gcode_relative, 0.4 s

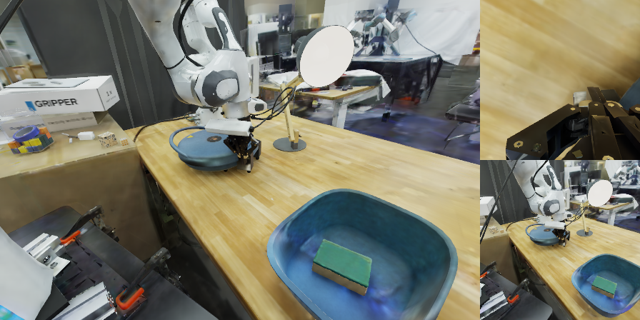R 600 -56 66, 7 -1 -100, -12 99 -2, 0. Camera 65 -417 423, 72 51 -48, 55 -84 -6

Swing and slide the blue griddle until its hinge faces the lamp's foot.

G91 G1 X8.8 Y-2.2 Z0.7 A-0.2 B0.0 C1.9 S0.4
